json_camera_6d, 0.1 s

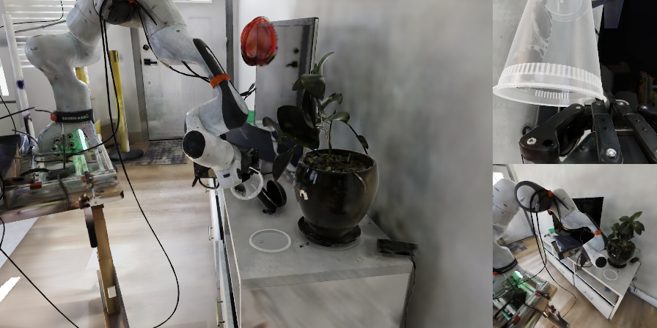R 30 20 1184, 47 19 86, 48 -87 -7, 7. Camera 567, 0 -94 -35
{"arm": {"position": [0.030, 0.020, 1.184], "rotation": [-0.739, -0.445, 0.506, 0.481, -0.874, -0.066], "gripper": 0.007}}

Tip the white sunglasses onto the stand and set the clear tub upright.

{"arm": {"position": [0.043, 0.050, 1.173], "rotation": [-0.678, -0.606, 0.416, 0.570, -0.791, -0.223], "gripper": 0.000}}
